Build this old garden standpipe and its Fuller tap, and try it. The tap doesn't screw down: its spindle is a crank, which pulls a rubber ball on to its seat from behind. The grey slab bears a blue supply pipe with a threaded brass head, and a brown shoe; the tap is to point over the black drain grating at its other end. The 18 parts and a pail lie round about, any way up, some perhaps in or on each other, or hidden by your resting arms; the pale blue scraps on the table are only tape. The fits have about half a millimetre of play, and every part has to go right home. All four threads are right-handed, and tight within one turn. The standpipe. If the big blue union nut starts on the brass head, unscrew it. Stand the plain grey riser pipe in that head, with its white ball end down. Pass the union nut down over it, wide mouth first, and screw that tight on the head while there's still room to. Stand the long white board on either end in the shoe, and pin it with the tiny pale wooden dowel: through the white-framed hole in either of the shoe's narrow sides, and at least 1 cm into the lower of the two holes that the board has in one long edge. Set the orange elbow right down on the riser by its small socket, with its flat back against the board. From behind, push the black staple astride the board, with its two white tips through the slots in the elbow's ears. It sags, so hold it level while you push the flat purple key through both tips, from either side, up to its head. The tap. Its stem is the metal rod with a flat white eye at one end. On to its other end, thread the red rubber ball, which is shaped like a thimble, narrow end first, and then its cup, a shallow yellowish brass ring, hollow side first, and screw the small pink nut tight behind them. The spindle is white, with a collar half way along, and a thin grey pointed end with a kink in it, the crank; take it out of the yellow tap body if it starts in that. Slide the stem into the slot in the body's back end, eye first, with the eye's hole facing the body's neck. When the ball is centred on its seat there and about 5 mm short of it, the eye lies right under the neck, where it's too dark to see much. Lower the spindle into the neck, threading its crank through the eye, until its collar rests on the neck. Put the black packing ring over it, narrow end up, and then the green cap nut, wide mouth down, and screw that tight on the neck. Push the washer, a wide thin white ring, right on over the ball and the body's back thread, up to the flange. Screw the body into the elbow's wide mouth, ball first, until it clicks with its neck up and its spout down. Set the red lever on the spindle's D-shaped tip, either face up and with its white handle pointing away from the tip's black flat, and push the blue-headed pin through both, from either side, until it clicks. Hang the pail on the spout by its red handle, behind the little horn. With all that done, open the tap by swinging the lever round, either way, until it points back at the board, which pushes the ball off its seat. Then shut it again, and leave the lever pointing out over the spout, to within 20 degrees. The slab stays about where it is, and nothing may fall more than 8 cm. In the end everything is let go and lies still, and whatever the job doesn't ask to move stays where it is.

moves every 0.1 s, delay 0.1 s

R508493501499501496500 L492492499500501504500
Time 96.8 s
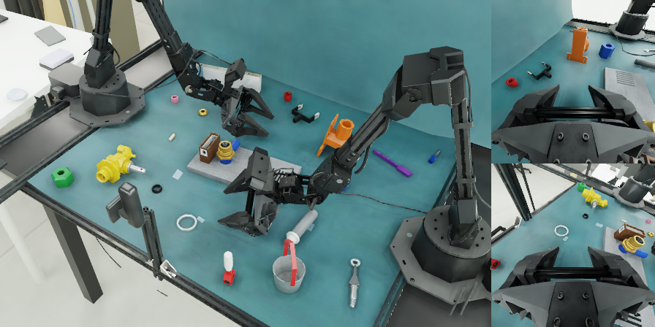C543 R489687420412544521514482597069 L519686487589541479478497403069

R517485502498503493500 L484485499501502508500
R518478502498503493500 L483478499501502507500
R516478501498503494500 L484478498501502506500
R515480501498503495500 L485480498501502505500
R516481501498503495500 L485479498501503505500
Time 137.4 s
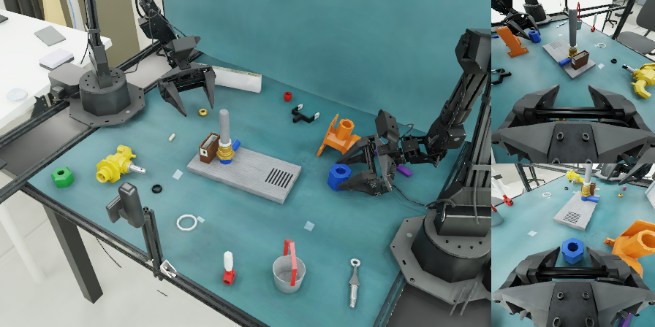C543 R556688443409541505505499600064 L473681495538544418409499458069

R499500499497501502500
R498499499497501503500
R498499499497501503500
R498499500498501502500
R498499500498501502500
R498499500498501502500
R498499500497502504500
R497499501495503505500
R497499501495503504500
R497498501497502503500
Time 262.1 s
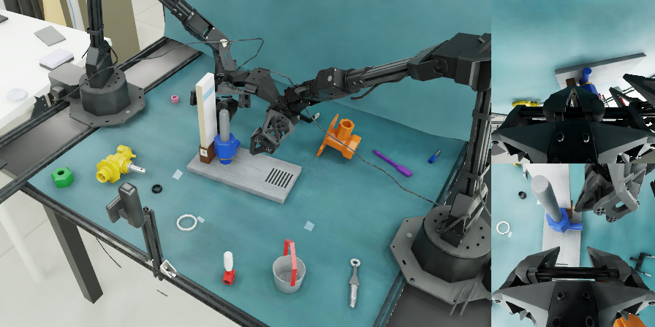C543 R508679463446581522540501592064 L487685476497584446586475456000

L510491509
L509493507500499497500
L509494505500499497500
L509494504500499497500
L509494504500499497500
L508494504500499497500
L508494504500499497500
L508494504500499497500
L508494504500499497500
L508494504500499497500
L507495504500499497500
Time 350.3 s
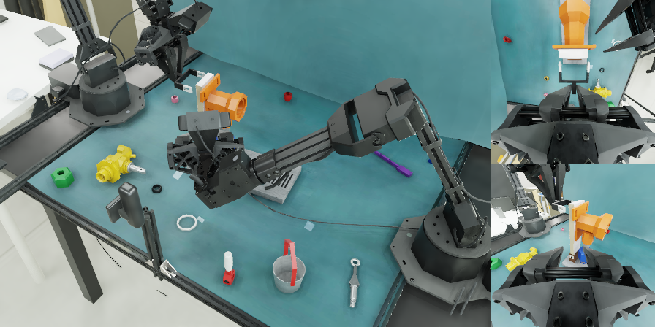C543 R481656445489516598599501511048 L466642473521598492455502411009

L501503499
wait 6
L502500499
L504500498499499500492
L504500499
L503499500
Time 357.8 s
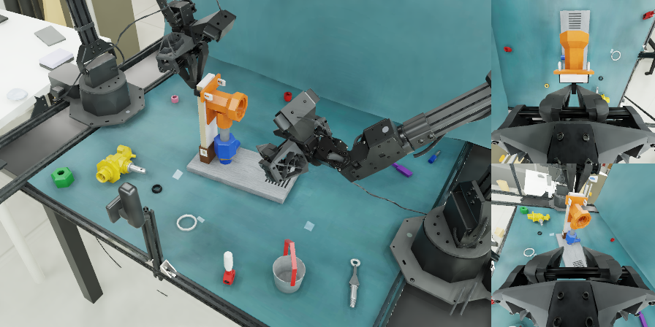C543 R515649430438534571569479570045 L476643467519598492455501411009

R531508494499490496500 L503499499
R535511496500491496500 L503499499
R539513496500491496500 L503499499
R536514498500493496500 L503499499
R532516499500495496500 L503499499
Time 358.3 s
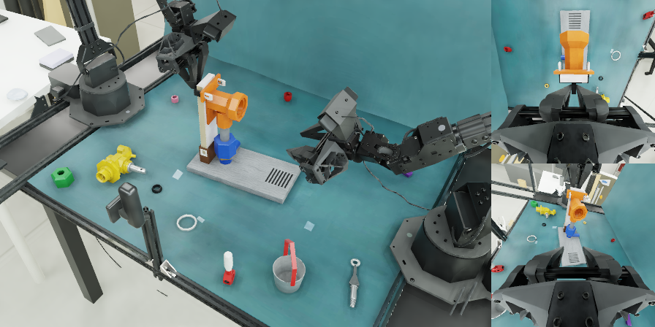C543 R530649428429535562558478579045 L476643467519598492455501411009

R529517500500497496500 L503499499
R530519502500498495495 L502499498
R532520504500499494495 L502499499
R535523506500501493495 L502499499
R538526508500504493500 L503499499
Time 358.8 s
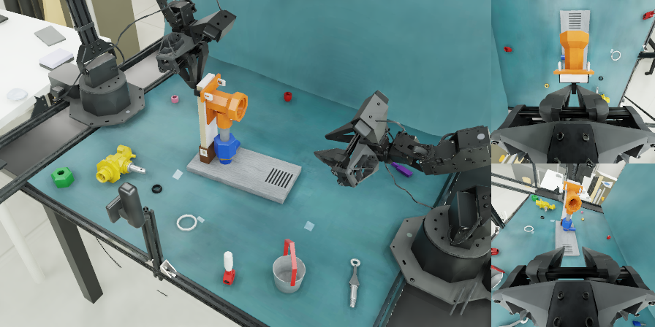C543 R542651429428535560554474580040 L476643467519598492455501411009

R538526509500505493500 L503499499
R538527510499506492500 L502499499
R538527510498508492500 L502499498
R532525508497508494500 L502499498
R526522505495508495500 L502499499
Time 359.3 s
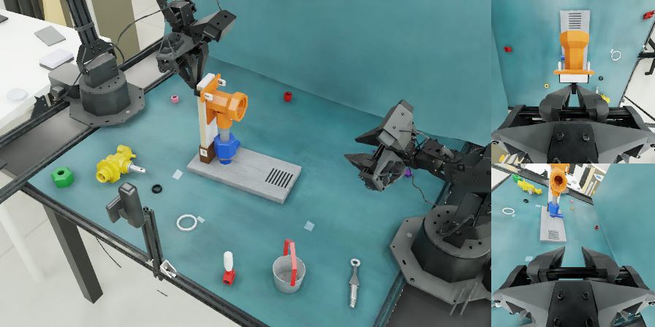C543 R559658434436537568558465574039 L476643467519598492455501410009

R522521504495507495500 L502499499
R522520503494507495500 L502499499
R524521504493511495500 L502499499
R518518502491507498500 L502499499
R516518502492507497500 L502499499
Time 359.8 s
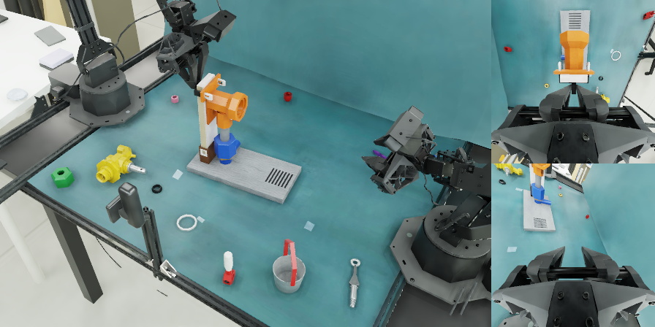C543 R569663436448541575563459566039 L476643467519598492455501410009

R513514502492504499500 L502499499
R514516502492507497500 L502499499
R509513500493505499500 L502499499
R505511499494503500500 L502499498
R500508499496500500500 L502499499
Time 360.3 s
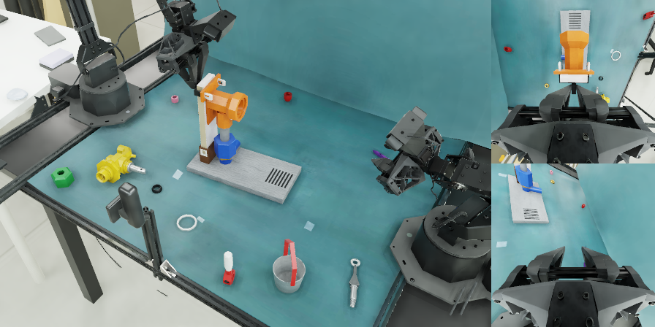C543 R574665438456546577567459562039 L476643467519598492455501410009

R499508499496500500500 L502499499
R500508499496500500500 L502499499
R499508498496500500500 L502499499
R499508498496500500500 L502499499
R499508498497500500500 L502499498
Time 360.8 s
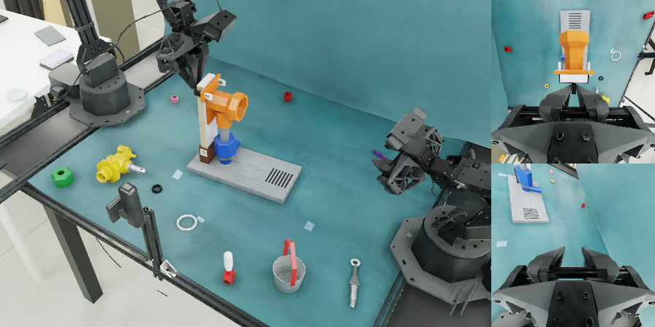C543 R574666438456546577567460562039 L476643467519598492455501410009

R499508499497500500500 L502499498
R499508499497500500500 L502499498
R499508498496500500500 L502499498
R499509498496500500500 L502499499
R499509498496500499500 L502499499
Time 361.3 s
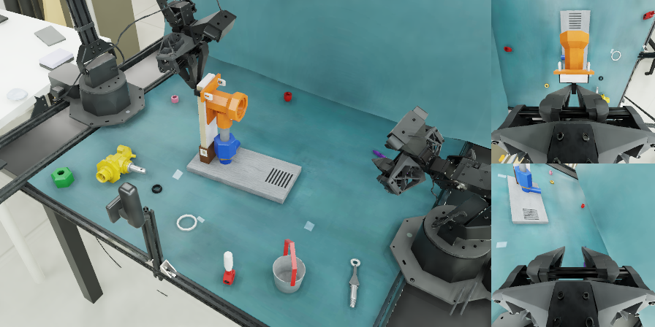C543 R575665438456546578568460562039 L476643467519598492456501410009

R499508498496499499500 L502499499
R499508498496499499500 L502499498
R498507498497499500500 L502499498
R499507499497500501500 L502499498
R499507499497500501500 L502499499
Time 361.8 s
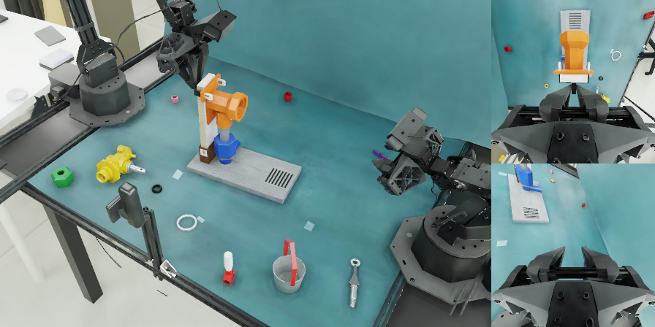C543 R574666437456546577567460562039 L476643467519598492456501410009

R499508499496500500500 L502499498
R499508498496500500500 L502499498
R499508499496500500500 L502499499
R499508499496500500500 L502499499
R499507499497500499500 L502499498
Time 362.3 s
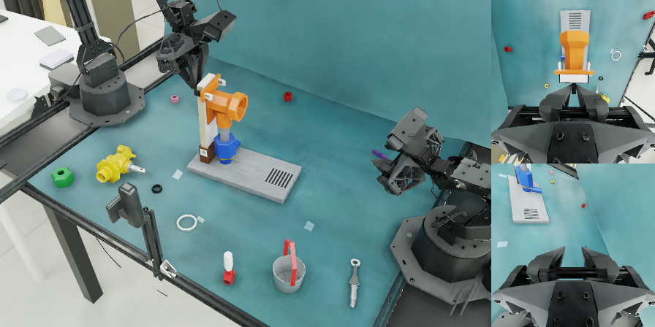C543 R574666438456546577567460562039 L476643467519598492456501410009

R499508498496500499500 L502499498
R499507499497500499500 L502499498
R498507499497500500500 L502499498
R497506499497500501500 L502499498
R497507498496500500500 L502499499
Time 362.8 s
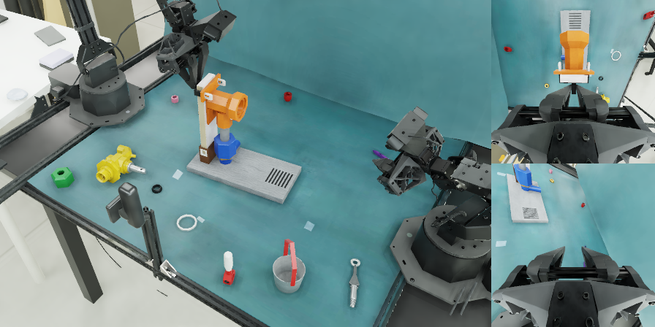C543 R575666438457546578567460562039 L476643467519598492456501410009

R498508498496499500500 L502499499
R497508498496499500500 L502499498
R497507498497499500500 L502499498
R498507498497499499500 L502499498
R498508498496499499500 L502499498
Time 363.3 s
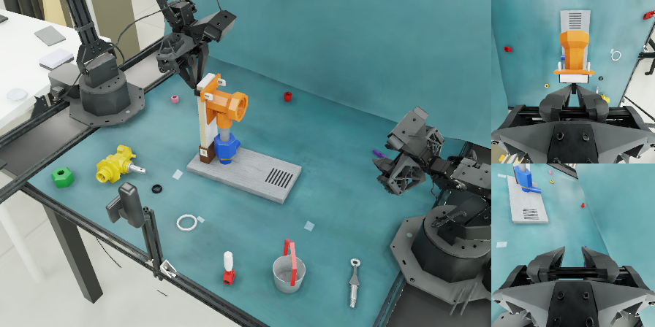C543 R575666438456546577568460562039 L476643467519598492456501410009

R499508499496500499500 L502499498
R499506501497501500500 L502499498
R501503505498502499500 L502499498
R502499509500503499500 L502499498
R503496514500504500500 L502499498
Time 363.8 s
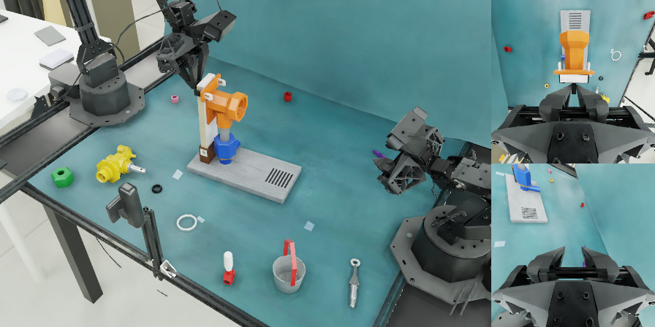C543 R576666439458546578568458561039 L476643467519598492456501410009

R504492517501505500500 L502499498
R504491519501505500500 L502499498
R504491520501504500500 L502499498
R504493521500504500500 L502499498
R505496521499503499500 L502499498
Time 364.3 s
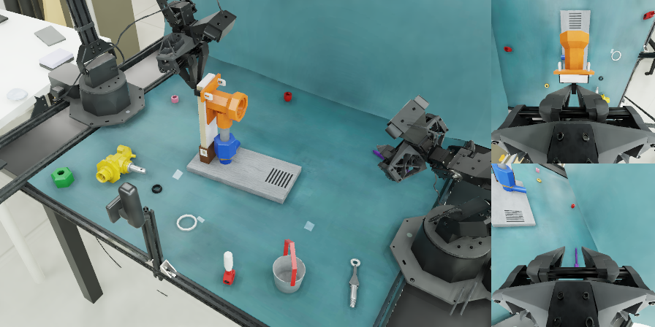C543 R579661446465542583571454553039 L476643467519598492456501410009

R505498521497502499500 L502499498
R506502520495501500500 L502499498
R507506519492500500500 L502499498
R510511517490499499500 L502498498
R512518514487498498500 L502498498
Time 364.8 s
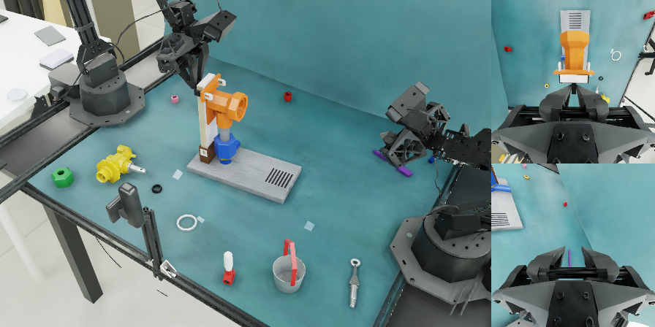C543 R583661454468546583573456552039 L476643467518598492456501410009

R514524511484498498500 L502498498
R515526507482499500500 L502498498
R516528503480500501500 L502498498
R518529499479502502500 L502498499
R519530494479502503500 L502498498
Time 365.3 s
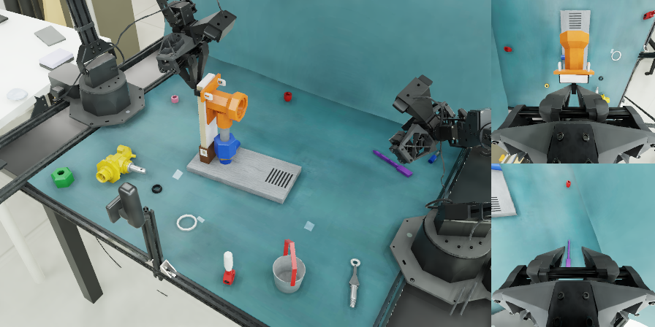C543 R590669457469563571573467560039 L476643467518598492456501410009

R520529491479503503500 L502498498
R521528488479504504500 L502498498
R519526487479504504500 L502498498
R517523485481504504500 L502498499
R515520486483504504500 L502498498
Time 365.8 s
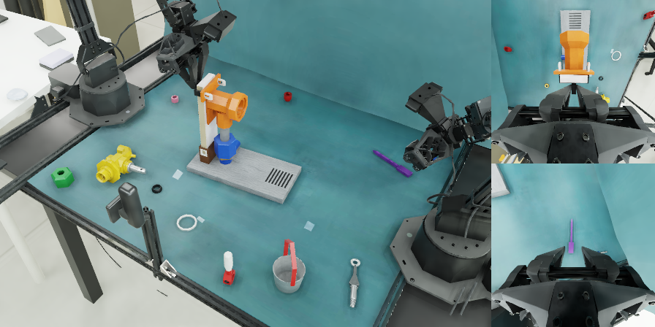C543 R599680452470580552576487563039 L476643467518598492456501410009

R512517487486504504500 L502498498
R509513490489503503500 L502498498
R504509493492503503500 L502498498
R500506497495502503500 L502498498
R498504499497502503500 L502498498
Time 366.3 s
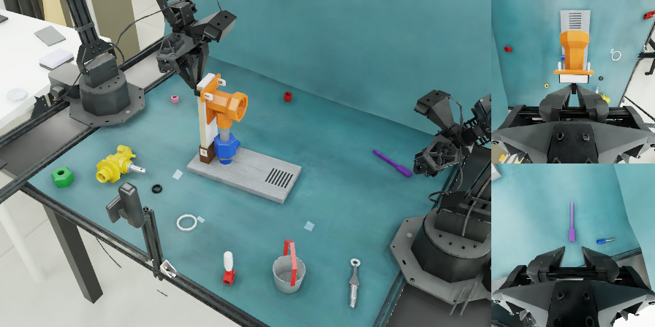C543 R604685447471587540578497562039 L476643467518598492456501410009

R497503499498501503500 L502498498
R498503500498501503500 L502498498
R497503500498501503500 L502498498
R498503500498502503500 L502498498
R497503500498501503500 L502498498
R497503500498501503500 L502498498
R497503500498501503500 L502498498
R498503500498501503500 L502498498
R497503499498501503500 L502498498
R498503500498502503500 L502498498
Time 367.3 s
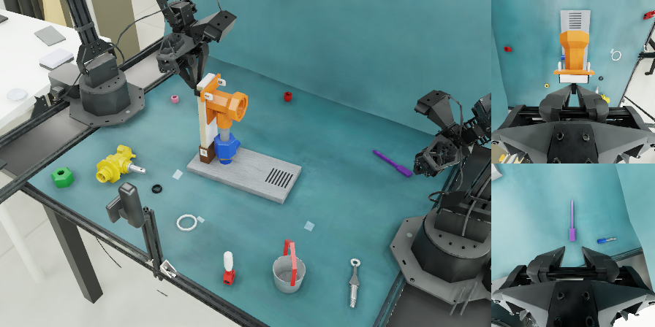C543 R604685447471587540578498562039 L476643467518598492456501410009

R498503500498501503500 L502498498
R498503500498501503500 L502498498
R493511503499501503500 L502498498
R490518506499501503500 L502498498
R488520504498501503500 L502498498
R488520501497501503500 L502498498
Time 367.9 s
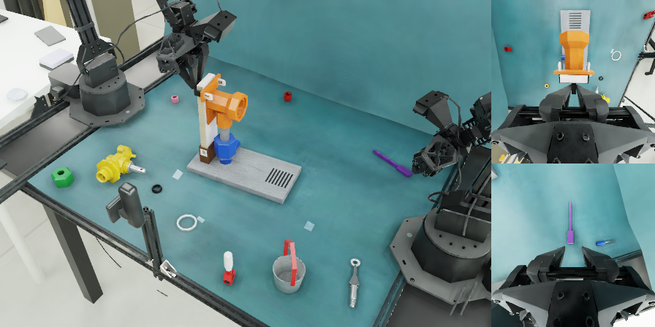C543 R603688450471586541579497562039 L477643467518598492456501410009

R489518500496501503500 L502498498
R489517499496501503500 L502498498
R490515498497501503500 L502498498
R491514499497501503500 L502498498
R492514498496501504500 L502498498
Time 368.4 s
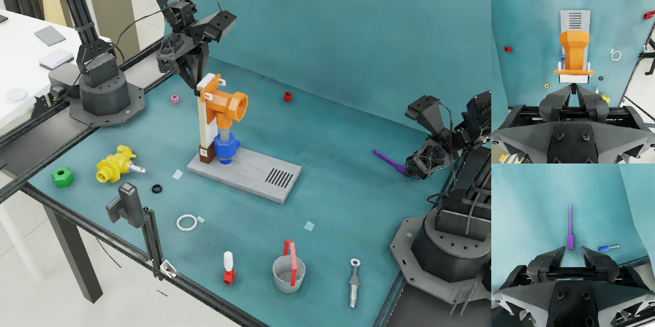C543 R602692452471586541579497561039 L477643467518598492456501410009

R492514498497501503500 L502498498
R493512499497501503500 L502498498
R493510498497501503500 L502498498
R494507497497501503500 L502498498
R495505497498500502500 L502498498
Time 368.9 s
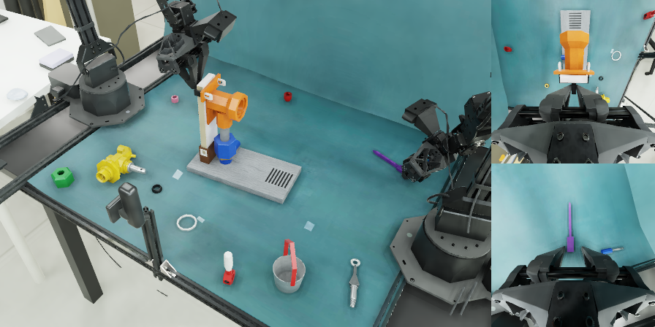C543 R601695453471587541579498561039 L477643467518598492456501410009

R494505497498500502500 L502498498
R495505497498501502500 L502498498
R495505496497501503500 L502498498
R495505496497500503500 L502498498
R495505496497500503500 L502498498
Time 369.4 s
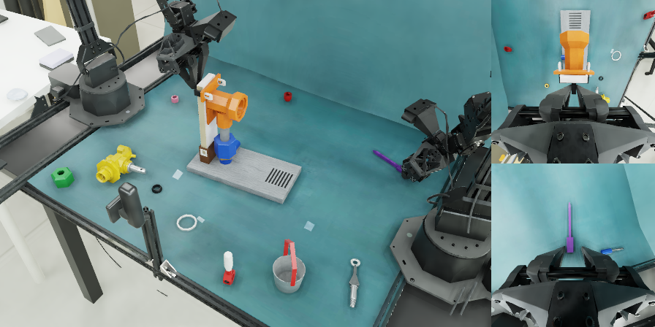C543 R601695453471587540579498561039 L477643467518598492456501410009

R495505497498501502500 L502498498
R496504497498501502500 L502498498
R496504496498501502500 L502498498
R495504496498500503500 L502498498
R495505496497500503500 L502498498
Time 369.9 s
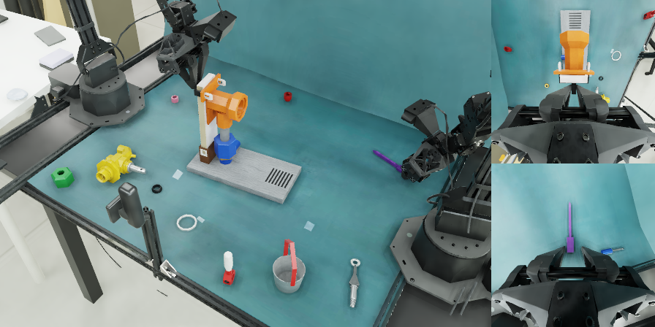C543 R601695453471587541579498561039 L477643467518598492456501410009

R494506494498501503500 L502498499
R492508493498501502500 L502498498
R492509492497501502500 L502498498
R492509491496500503500 L502498498
R493508492496500503500 L502498498
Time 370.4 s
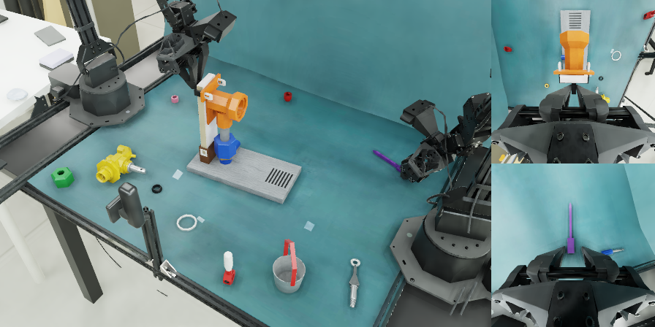C543 R600695453471586541579497561039 L477643467518598492456501410009

R496505494497501503500 L502498498
R498502496497501503500 L502498498
R498502496497501503500 L502498498
R499502498498501502500 L502498498
R498502499 L502498498
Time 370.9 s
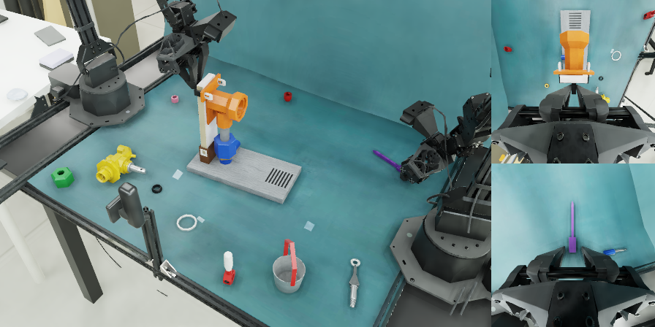C543 R600695453470587540578499562039 L477643467518598492456501410009

R498502499498501502500 L502498498
R498502499498502502500 L502498498
R498502499498502502500 L502498498
R497502499499501503500 L502498498
R498502499499501502500 L502498498
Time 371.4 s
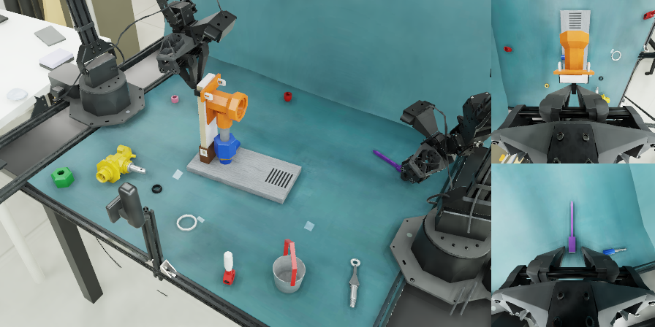C543 R600695453470587539579499562039 L477643467518598492456501410009

R498502499499502503500 L502498498
R498503499498502502500 L502498498
R497503498498501502500 L502498498
R497503498 L502498498
R497502499499501502500 L502498498
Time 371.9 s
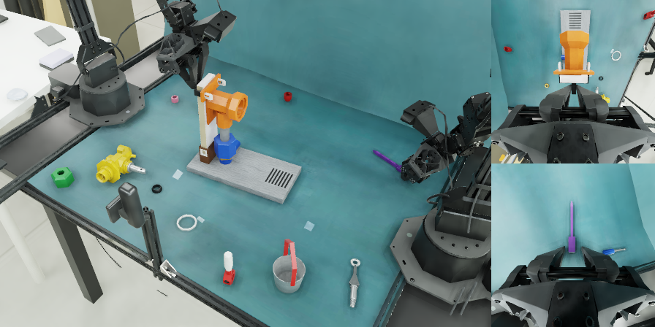C543 R600695453470587539578499562039 L477643467518598492456501410009

R496504497498502504500 L502498498
R494505497497503505500 L502498498
R494505497497503505500 L502498498
R495505496497502504500 L502498498
R496505496498502503500 L502498498
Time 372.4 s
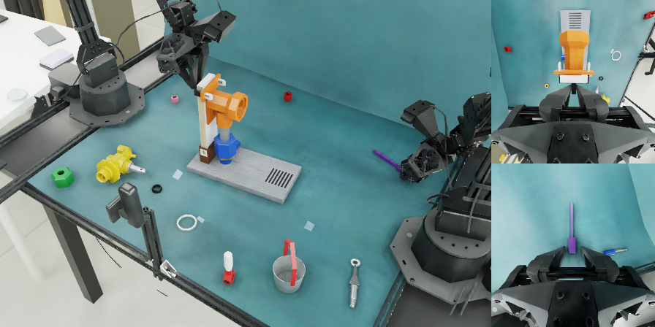C543 R600695453469586540579500561039 L477643467518598492456501410009

R497505496497502503500 L502498498
R496505496497501503500 L502498498
R496505495497501502500 L502498498
R497505496497501502500 L502498498
R497505496498502503500 L502498498
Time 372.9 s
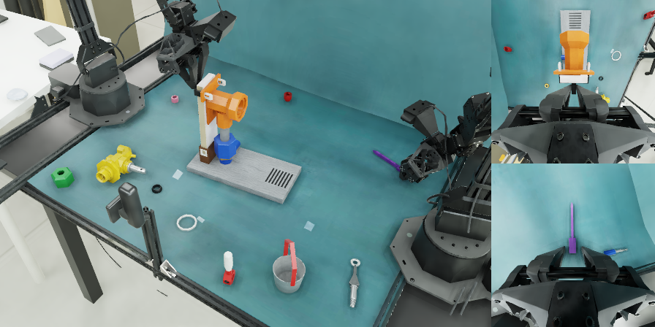C543 R600695453469587540579500561039 L477643467518598492456501410009

R497504497498502503500 L502498498
R497505496497502503500 L502498498
R497505495497501502500 L502498498
R497505496497501502500 L502498498
R496505496497501503500 L502498498
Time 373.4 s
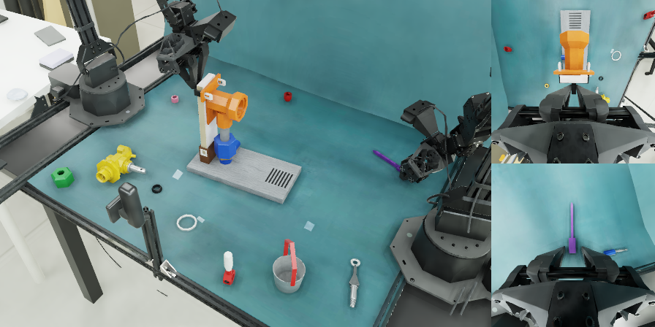C543 R600695453469587540579500561039 L477643467518598492456501410009

R496504497498502503500 L502498498
R496506496497502503500 L502498498
R496506495497502503500 L502498498
R496507494497501503500 L502498498
R496506494497501503500 L502498498
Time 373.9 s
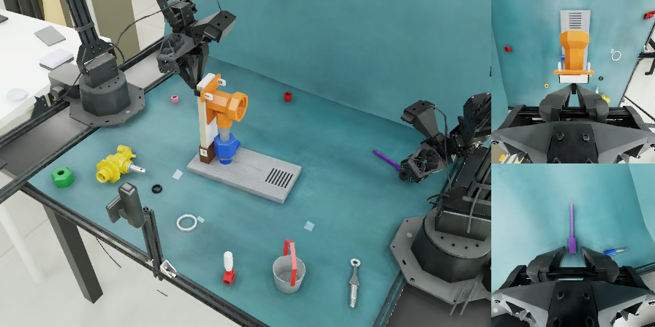C543 R600695453469586540580501560039 L477643467518598492456501410009

R496506494497501503500 L502498498
R496505494497501503500 L502498498
R496506494497501502500 L502498498
R497506495497502502500 L502498498
R496505495497501503500 L502498498
R496505494497501503500 L502498498
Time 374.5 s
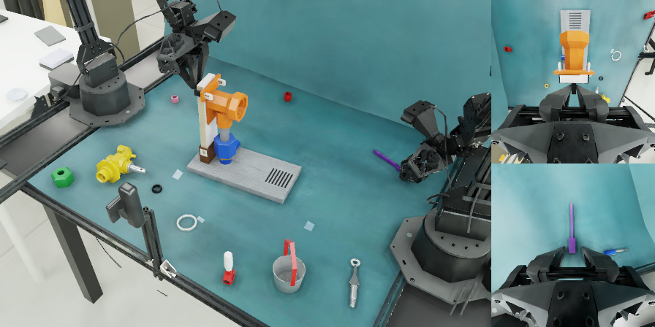C543 R600696453469586540579500561039 L477643467518598492456501410009

R496505494497501503500 L502498498
R496505495497501503500 L502498498
R496505495497501503500 L502498498
R496505495497502502500 L502498498
R497505495497502502500 L502498499
R497505495497502503461 L502498498
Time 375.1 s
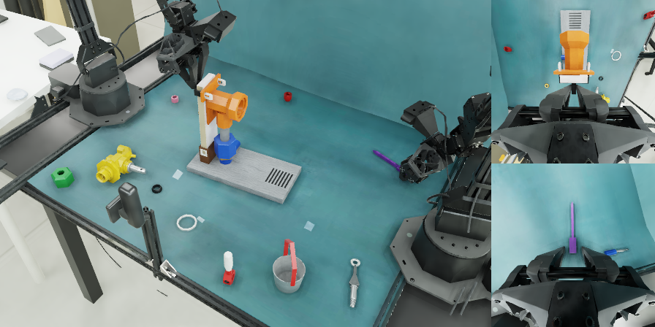C543 R600696453469587539580501561039 L477643467518598492456501410009

R495505495497501503461 L502498498
R496505495497501503476 L502498498
R496505495497501503485 L502498498
R496505495497501503485 L502498498
R496505496497501502485 L502498498
R496505496498501503490 L502498498
R497505496498502502490 L502498498
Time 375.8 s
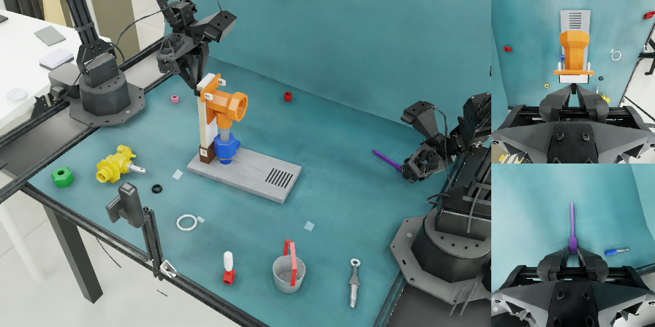C543 R600696453469587539579501561015 L477643467518598492456501410009

R497505496497502502490 L502498499
R496505495497502503490 L502498498
R496505495497501503490 L502498498
R495505495497501503490 L502498498
R496505495497501503490 L502498498
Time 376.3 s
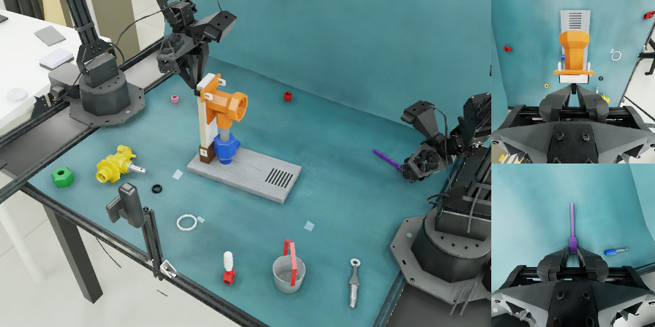C543 R600696453469587539580501560015 L477643467518598492456501410009

R496505495498501502490 L502498498
R496505495498501502490 L502498498
R496505495497501503490 L502498498
R495505494497501503490 L502498498
R495505495497501503490 L502498498
R496505495497501502490 L502498498
R496505495497501503490 L502498498
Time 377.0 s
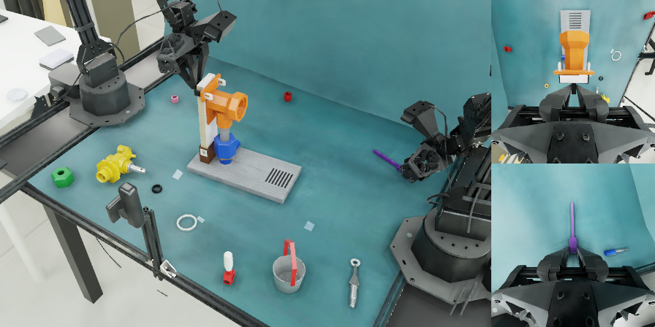C543 R600696453469587539580501561015 L477643467518598492456501410009

R496497495497501503490 L502498499
R496489495497501502490 L502498498
R492481497498502504490 L502498498
R488478499499502506490 L502498498
R477472500498503511490 L502498498
